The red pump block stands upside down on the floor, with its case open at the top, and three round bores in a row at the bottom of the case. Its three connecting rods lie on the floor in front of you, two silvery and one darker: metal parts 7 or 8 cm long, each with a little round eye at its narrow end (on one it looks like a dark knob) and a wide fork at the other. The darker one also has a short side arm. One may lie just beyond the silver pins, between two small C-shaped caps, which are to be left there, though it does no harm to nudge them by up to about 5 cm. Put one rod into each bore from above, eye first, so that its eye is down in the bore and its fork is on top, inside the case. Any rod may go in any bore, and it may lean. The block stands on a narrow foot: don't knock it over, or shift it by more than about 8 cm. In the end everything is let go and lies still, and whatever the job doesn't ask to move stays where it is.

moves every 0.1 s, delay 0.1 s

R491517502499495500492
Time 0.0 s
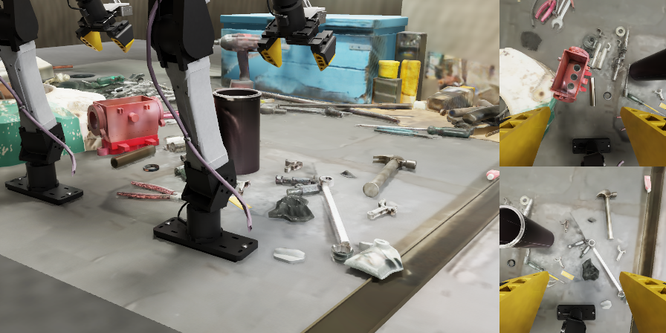C520 R524541515524588540585500448094 L408540588526589538585498447094

R483533503497490501492
R472552504495485501485
R464559505496480500488
R460564505496478500484
R460565504495477500489
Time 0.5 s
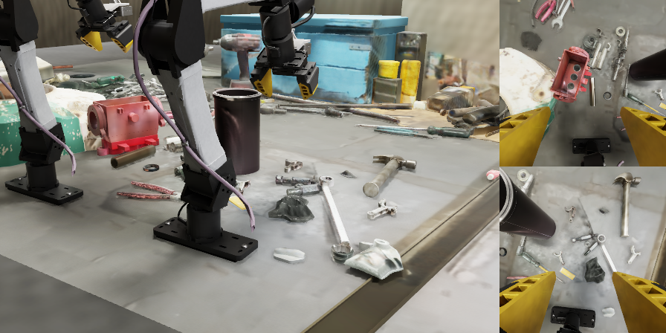C520 R516560517517591538592499460072 L408540588526589538585498447094

R460566505495477501483
R460566504495477501488
R462562504495478501485
R464558503496479501490
R471546502497483501491
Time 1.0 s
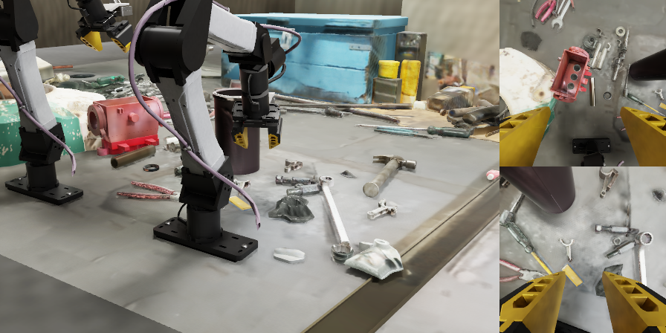C520 R501588520506593535599498489046 L408540588526589538585498447094

R476539500496486502495
R485522500497491502500
R490511500499494502500
R494504500500496501500
R494503500501497501500
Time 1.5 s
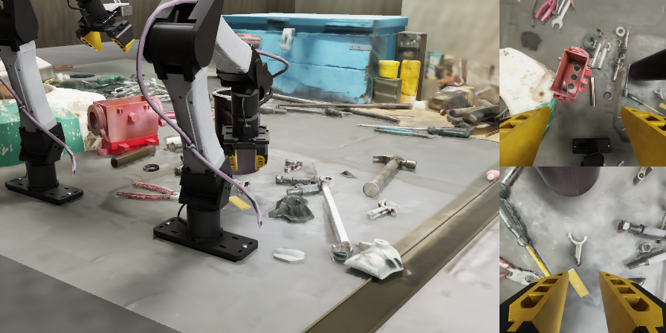C520 R496599520501595532600499500039 L408540588526589538585498447094

R494503500501497501500
R494503500500497501500
R495501500
R497500501
hold
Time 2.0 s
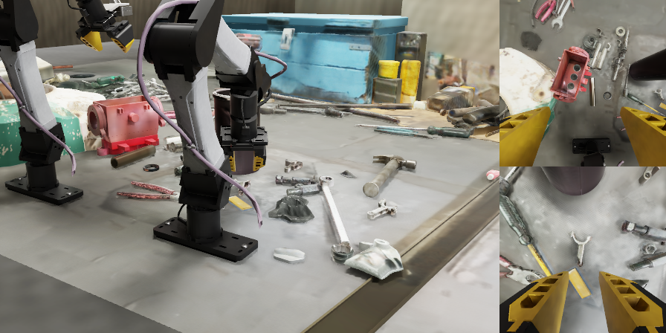C520 R495600520500595532600499503039 L408540588526589538585498447094

hold
hold
hold
R499508501
R498515502500501500500
R497524501
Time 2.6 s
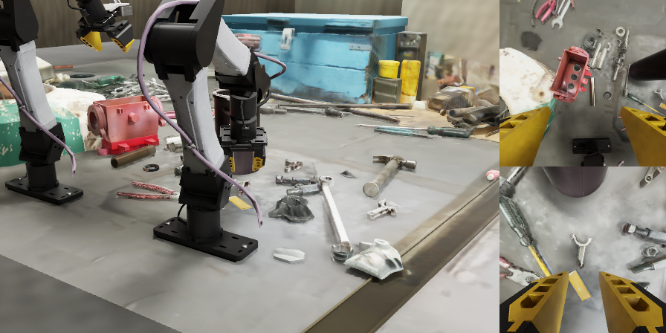C520 R494601521500594533600499504039 L408540588526589538585498447094

R497529500498503501500
R498528500498504501500
R499525500497505501500
R500521501497504501500
R502518501498504500500
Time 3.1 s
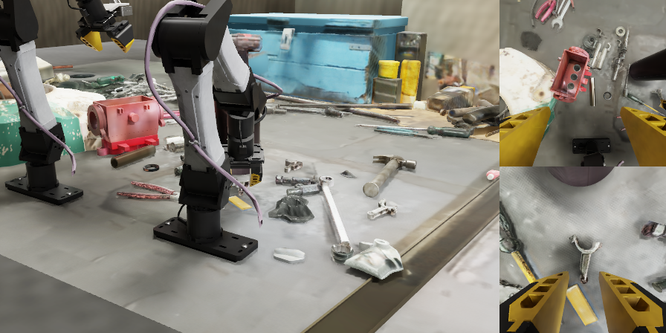C520 R493611523499594534600500504039 L408540588526589538585498447094

R502515500498504500500
R502512500498503500500
R502508499498503499500
R502505498498503499500
R502505496497503500500
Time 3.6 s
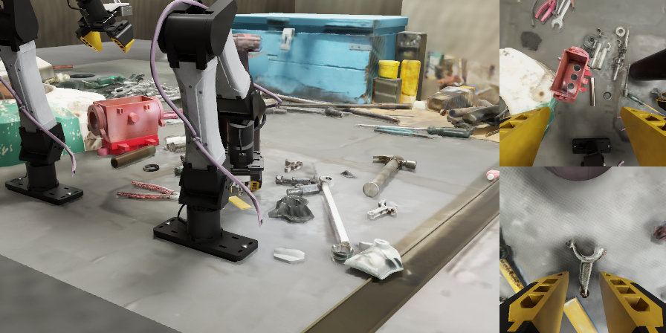C520 R493615525499594535600500504039 L408540588526589538585498447094

R502505496497503500500
R503505496497503500500
R502505496497503500500
R502505496497503500500
R502505496497502500500
R501505496497502500500
R501505496497502500500
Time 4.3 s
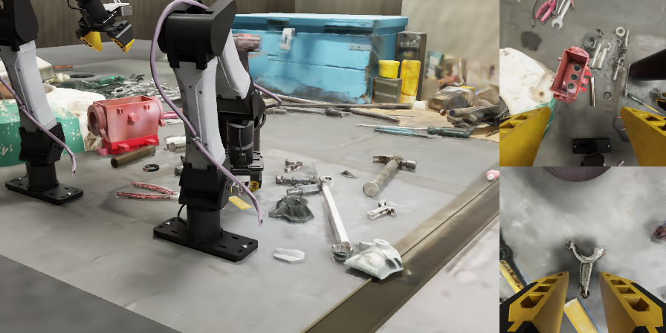C520 R493615525499594535600500503039 L408540588526589538585498447094

R501505496497502500500
R501505496497501500500
R501505496497501500500
R501505498497501500461
R500505500497501500461
R501493504503501499486 L508506493496502498494
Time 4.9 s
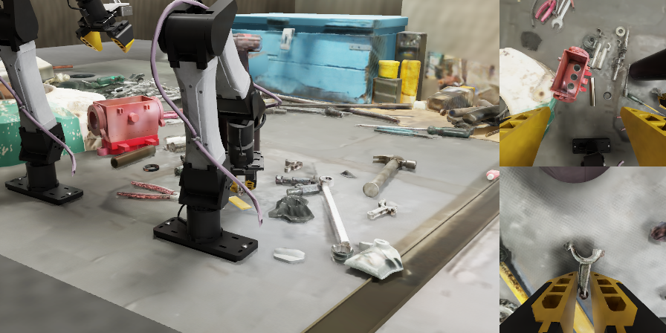C520 R493615525500594535600499502013 L408540588526589538585498447094

R502481508508501497489 L515512486491504495494
R500462515517499495489 L525520476485507492487
R499444521525497494489 L532524469481509489490
R485447524526490499490 L536525466479510487485
R470458522523482504490 L538525465478510486490
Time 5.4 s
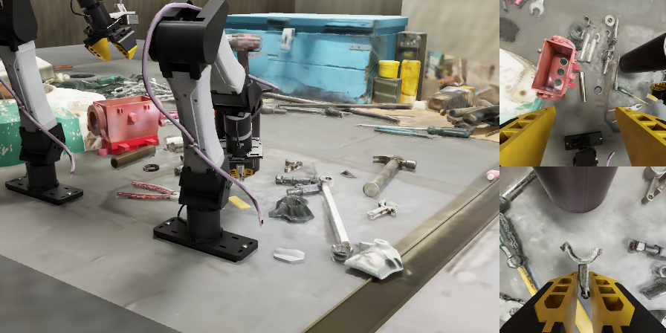C520 R493605530504586550600494503011 L414546581533591524580486442077

R456471519519475508490 L538524465478510486486
R449473517518472509490 L539524464477509486490
R447472517518470510490 L539522465477509485485
R446471516518470510490 L539521465477509485490
R446470516518469510490 L539521465477509485487
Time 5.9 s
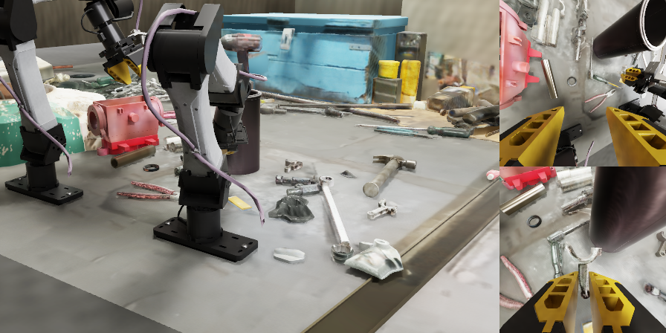C520 R477595539480571568595499530011 L427557568546588494570459441054

R445473514517469510490 L539521465477509485492
R449476512516470510490 L535520468478508486493
R451474511516471510490 L532519471479508487500
R460476508513476508490 L525513478483506489500
R468477507511480507490 L520509482487505491500
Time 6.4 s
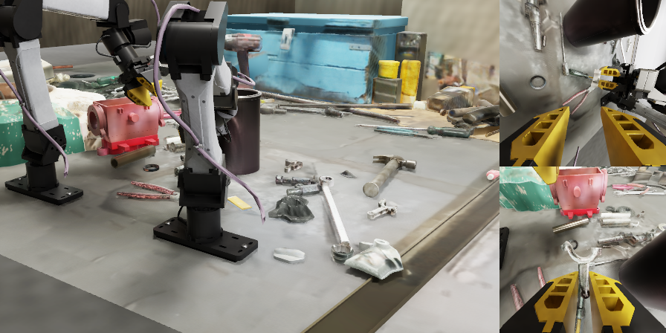C520 R459588545448553567579500561011 L440568558556576467556436447041

R480477507509487504490 L513502488491503493500
R489478507508492503490 L509499491494502495500
R494479507508495501490 L506498494496501496500
R496481507507496501490 L505499495497501497500
R497483507506497500490 L504499495497501497500
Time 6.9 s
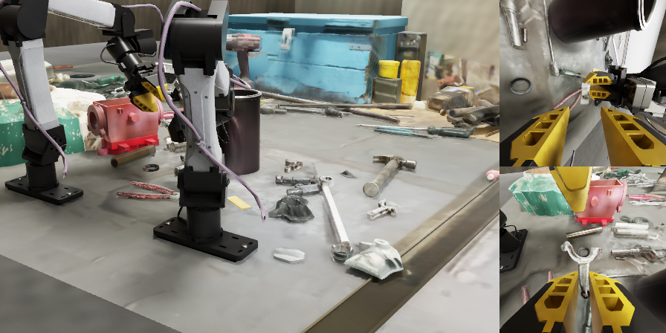C520 R453587545438548562572501570011 L443569555558571461552430450041

R497483507506497500490 L504499496497501497500
R498486506505498500490 L503499497498501498500
R499491503503498500490 L502500498
R499495501
R500497500
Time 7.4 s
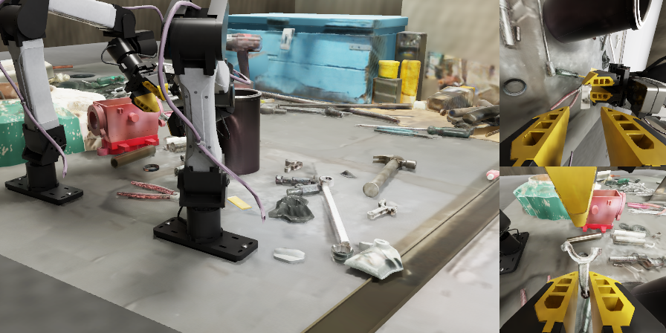C520 R452583547436545563570498572011 L444569554559569459550428452041

hold
hold
hold
hold
hold
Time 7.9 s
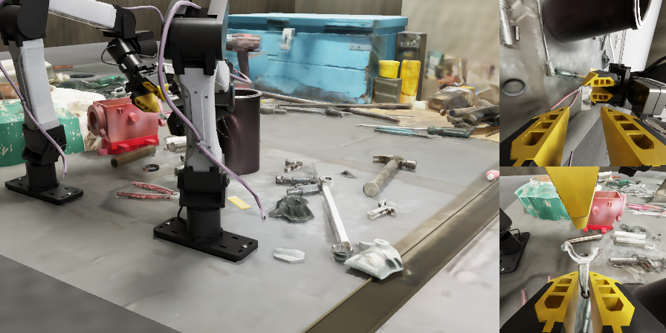C520 R452583547436545563569498572011 L444569554560569458550428452041

hold
L504504498501497498500
L508508495503495497500
L510508490502493497500
L510505488501492498500
L509506490499492500500
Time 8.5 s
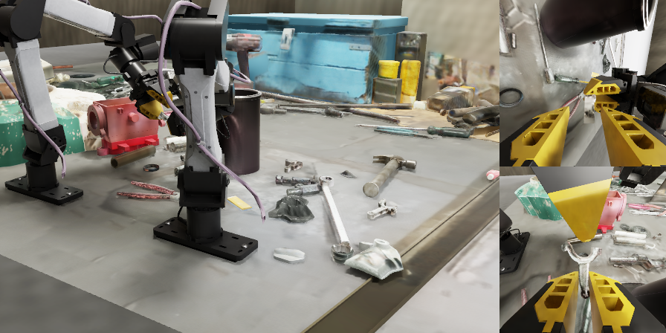C520 R452583547436545562569498572011 L448573553564567463547428449041

L508508492498493502500
L505507495498494503500
L503505497499495502500
L501501500500496502500
L499498501501497502500
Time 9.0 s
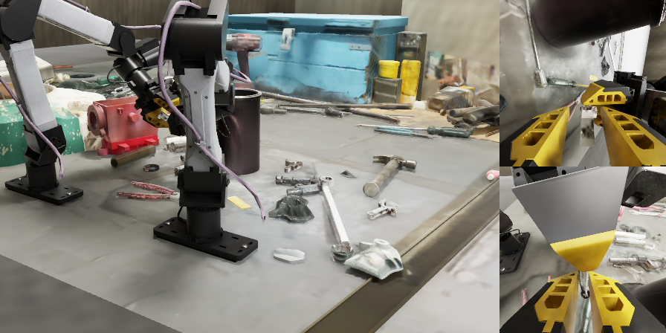C520 R452583547436545563569498572011 L452577549566566464548426453041

L498497502502497501500
L498497503502498501500
L498497503502498501500
L498496503503498501500
L499496502502498500500
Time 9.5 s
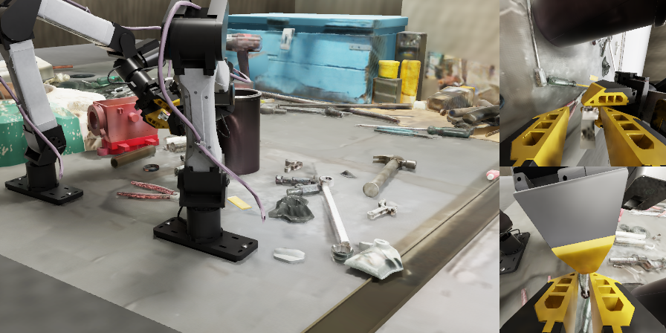C520 R452583547436545563569498572011 L452578549565567464549426454041

L499496502
L500498501
hold
hold
L500499501501500500460
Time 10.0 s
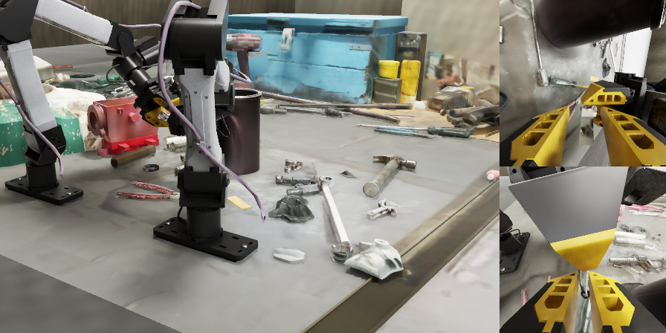C520 R452583547436545563569498572011 L451577550566567466550427453041

L500499501501500500460
L500500501501500500484
L500501502500499501485
L500501502500499501485
L500501502500499501485
R500500501501501500529
R500500501501500500529
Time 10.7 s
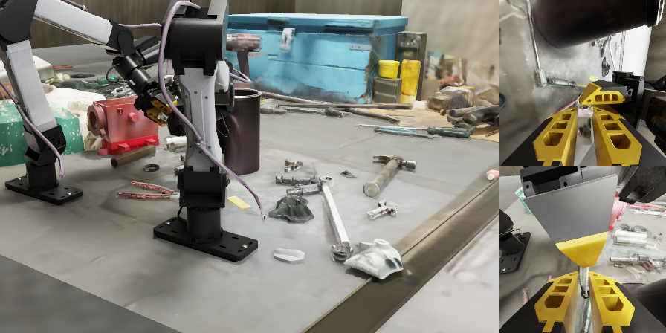C520 R452583547436545562569498572015 L451577549566567466549427452016

R501501500500501500520
R500504499 L501498499
R500504499 L501498499
R501503499 L501498499
R510496491 L495490501
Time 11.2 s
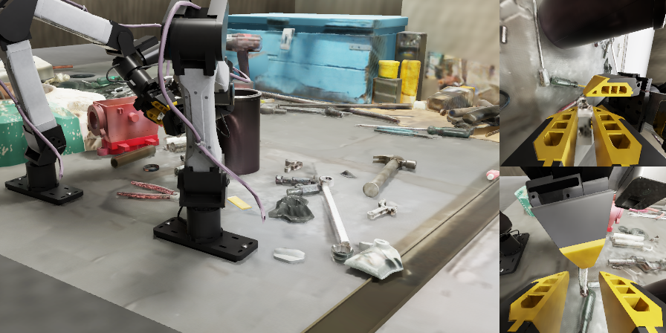C520 R452582548436544563569497572039 L451577550565568467551428453016

R518488482 L489482504
R534483474497508501500 L484472517501496498490
R545481470497513501500 L481466527503492498490
R551488471495520501500 L481469533504486500490
R552495473493523501500 L484475536505482503490
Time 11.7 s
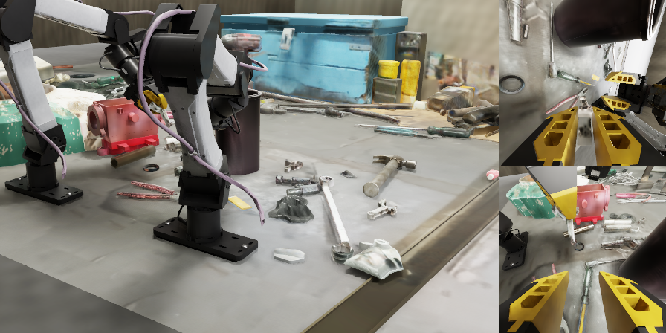C520 R465579537446550568580505560039 L444571555564570469558429460016

R552501474490525501500 L483481537505478506490
R554505474488526501500 L481484537503475508490
R556504476489527499500 L479486538502473509490
R558502476489527498500 L479486539501472510490
R558503475488527498500 L478486540501471510490
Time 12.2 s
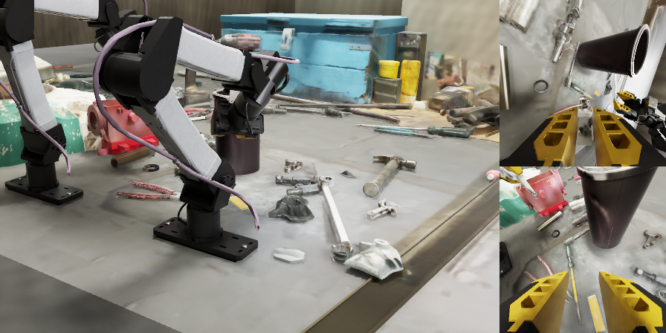C520 R488581524472561574596516522039 L438564569564576490573436476016

R559504474487527498500 L477488541501471511490
R559506473486527498500 L476494542500471511490
R559508471485528499500 L475497544499470512490
R559509470484528500500 L474499545499470512490
R559509469484529501500 L473500546500470512490
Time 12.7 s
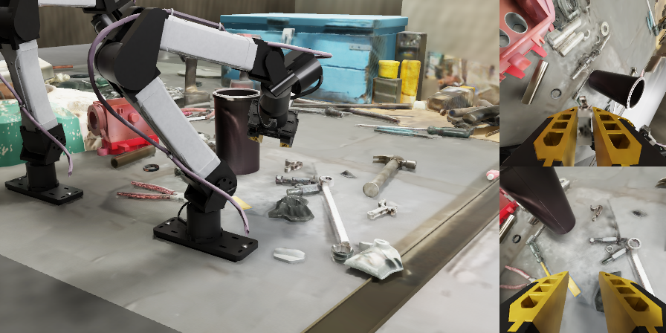C520 R512582512502574567597515480039 L431559585554583512584445502016

R558510468484531502500 L471502547500470512490
R558510466484532503500 L470503548500470512490
R561512466483533503500 L469506548500469512490
R563513466483533503500 L468508547500469512490
R562520468485531502500 L471518541499472511490
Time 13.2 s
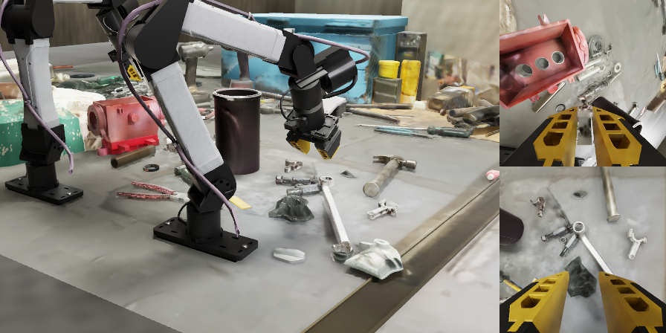C520 R535585500523586545580509441039 L423560602536589527584456532016

R560527470486529502500 L474526536498476509490
R551532476489523503500 L480531526498481507490
R543534480491519503500 L484532518497485506490
R532527485493514502500 L487530509497489505490
R525521489495510501500 L487529506496492505490
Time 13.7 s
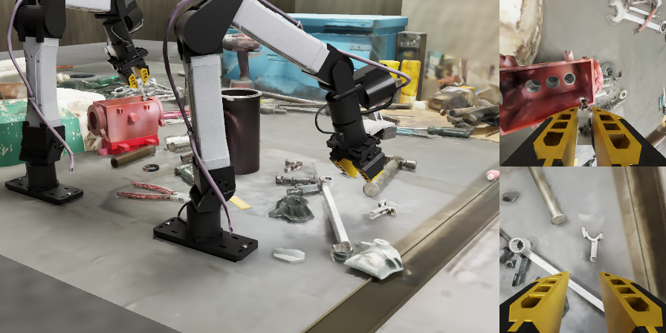C520 R556596492532592524559500419039 L418568613523592531577463552016

R516512493497507501500 L488522503497494504490
R510507495498504501500 L490515502498495504490
R505504496499503501500 L491511501498496503490
R504504497 L492510501499497503490
R504504497 L492510501499497503490
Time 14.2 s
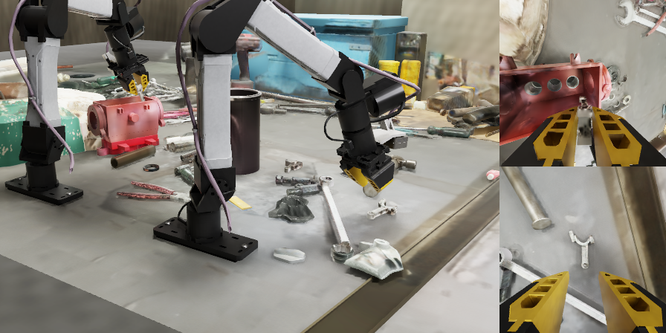C520 R560599490533592520555498416039 L417572614520593530576465555016

R504504497 L492510501499497503490
R503504498 L493509501499498503490
R502502499 L495506501
L497503500
hold
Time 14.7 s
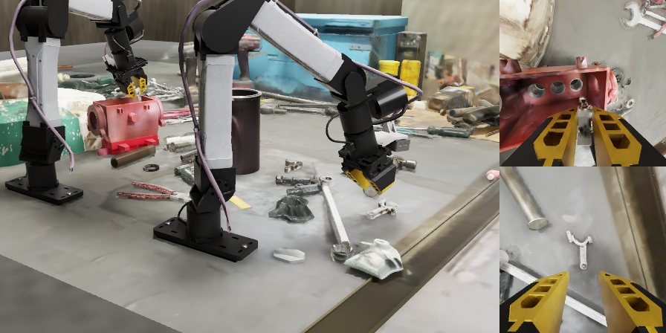C520 R561600490533593519553499415039 L415575614517594530575468557016

hold
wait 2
R501508501499499501500 L500507502499500501490
R503515502499498502500 L500515504498499502490
R503523504498497504500 L499523505496499503490
R503526505498495505500 L499527504495499504490
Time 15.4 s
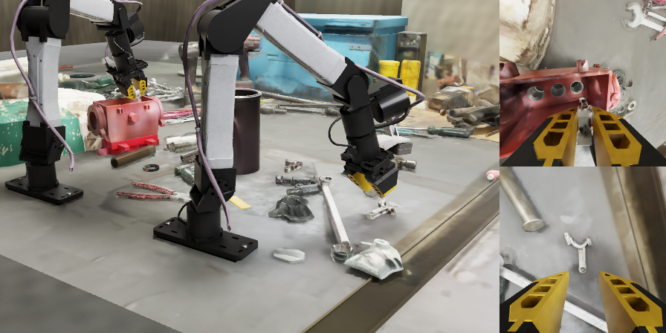C520 R562603490532593518553499415039 L415577616516594529576469558016

R503524505498495504500 L500524503495499503490
R503521506499495503500 L500521502495499503490
R502517506499496502500 L501520502496500502490
R502515506499496501500 L502520502496500502490
R501512505499497501500 L502519502496500501490
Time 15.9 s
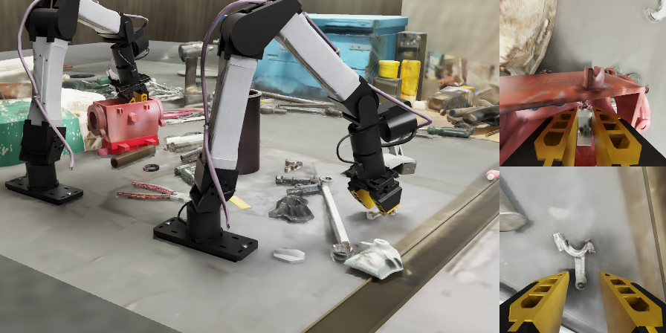C520 R564612491527595517554500416039 L415587617512597523576476560016

R500510504499497501500 L502518501496500501490
R499506503499497501500 L502517501496500501490
R498503503 L502516501496500501490
R498502503 L503514501497500501490
R497502503 L503510501
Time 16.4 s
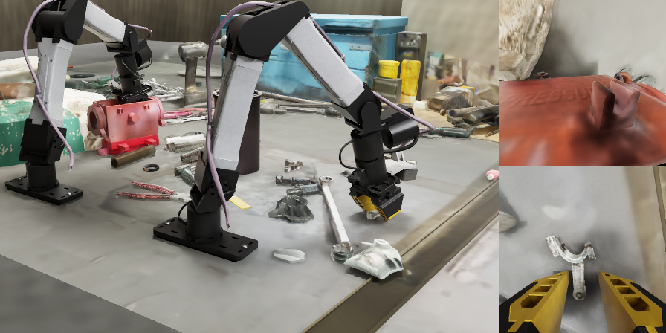C520 R565615491526595517554500416039 L415595618510598518577481562016

R497502503 L503505501
R497502503 L502503499
R497502503 L502502499
R497502503 L502502498
R497502502 L502502499
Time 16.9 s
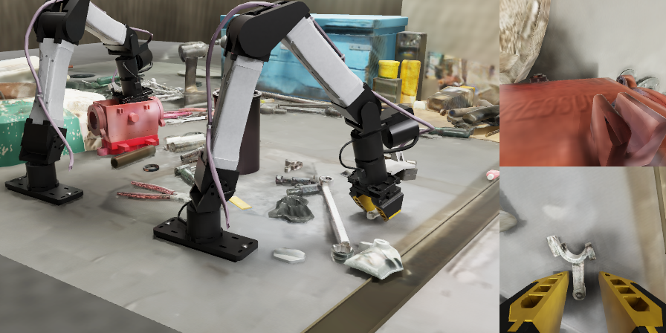C520 R565615491526595517555500417039 L415596618510598518576481562016

R497502502 L502502499
R498502501 L502502499
R498502501 L502501499
R498502500
R498502500
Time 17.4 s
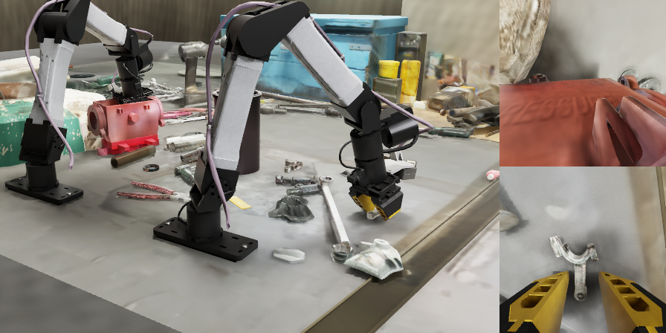C520 R565615492526595517556499417039 L415597618509598517576482562016

R498502500
R498502500
R498502500
R498502500
R498502500
R498502500
R498502500500500501461 L500500500499500500514
R498501500500500501460 L500500500499500500508
R498501498500501501485 L500499500499500500506
R499501497500501501488 L502498502
R499501497500501501488 L502498502
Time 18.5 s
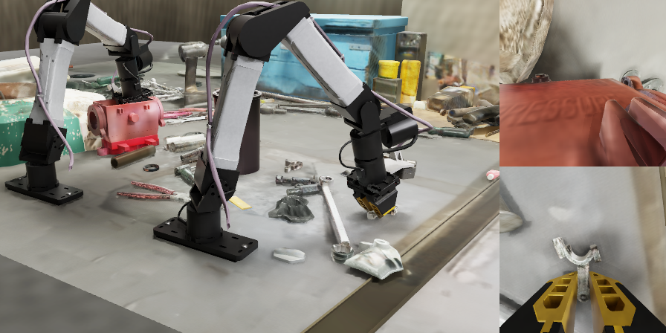C520 R565615492526595518557500418012 L414597618508598516576483563024

R499501497499501501488 L502498502
R499501497 L502498502
R503488499501501496490 L501489500502501499500
R507474500502501492490 L500480498504500498500
R499456506506496488490 L499462495507500497500
R492438513510492483490 L498445493511500496500
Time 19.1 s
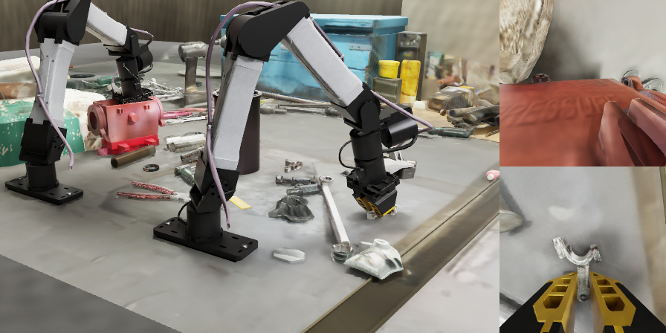C520 R564614492526595517557500418012 L414597617508598516576483563024

R473439525514483484490 L499425491515502493500
R454451536517474488490 L502417490517504492500
R437468542517467493490 L510434477513514489500
R431474543518465495490 L518454465509523488500
R431472544519464495490 L522474454503530488504
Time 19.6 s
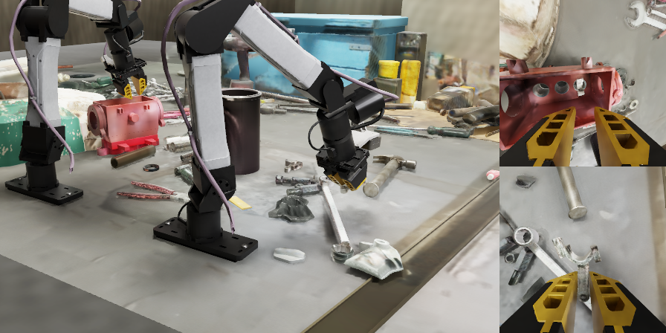C520 R548602500528589536574504433012 L415573613518594529577468555024

R431470545520464495490 L525489445499534488500
R430470545520464495490 L527493444499536488506
R429471543521465496490 L528492443499537487500
R428472541521465497490 L528489443500537486500
R427473540521466498490 L528489443501537486500
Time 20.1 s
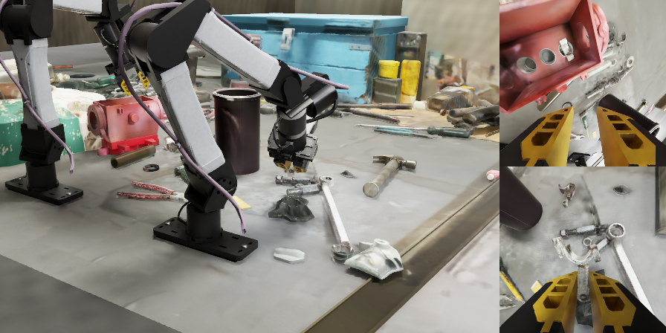C520 R519597515507580560596512473012 L423568595540590516587457525030

R425473539521466498490 L528489443501537485505
R426472538521467498490 L527489443501537485505
R425472536520468500490 L526489443501536485506
R425474534518469502490 L525489442501536484500
R425475532517469503490 L525491445501536484500
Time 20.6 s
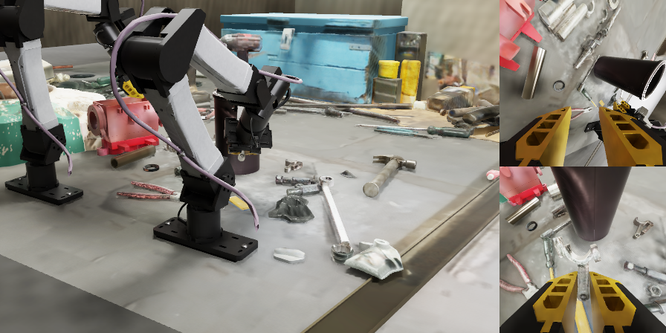C520 R489591531477566572597509523012 L433566575555583493583445490037

R425477531516470504490 L524494448501536484500
R429480527513471504490 L523501455500534484500
R432480525512473504490 L522508462499532485500
R447477522512478504490 L518512471498526487500
R458470522513482503490 L514512477499521489500
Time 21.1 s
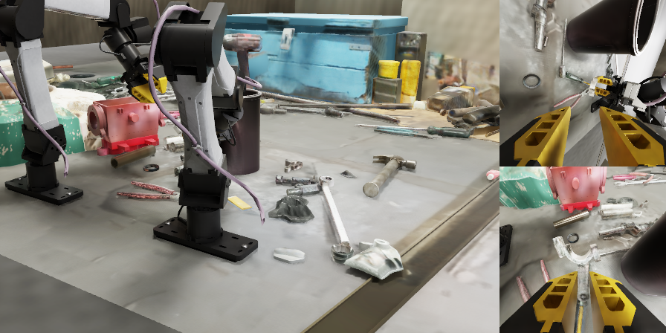C520 R461591542448556565580505560012 L442566560559574468563433460038

R476470516511489503490 L508505484500514491500
R486471512510493503490 L504501489500509493500
R493473509509496502490 L502499491500506495500
R493473509509496502490 L501499492499504496500
R493473509509496502490 L501499492499503497500
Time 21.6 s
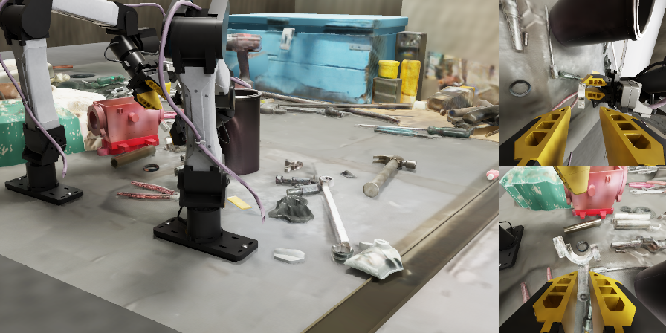C520 R454590545441553561574505567012 L445568557559571461553430453038

R494474509509497502490 L501499492499503497500
R495478507508497502490 L500500493499502498500
R497485503505498501490 L500500495
R498490501503499500490 L500499497
R499493500 L500498498
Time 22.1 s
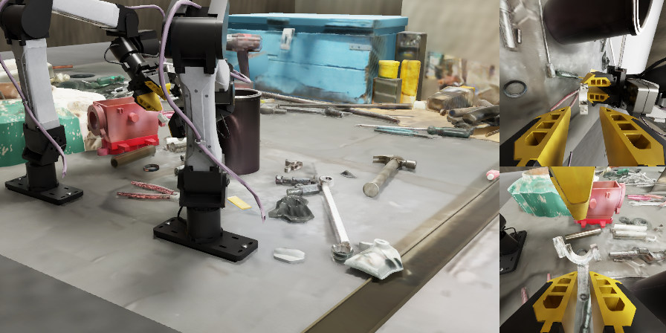C520 R453585547439549562572501570012 L445569555559569458551428453038

R500496500 L500497500
L499498500
hold
hold
hold
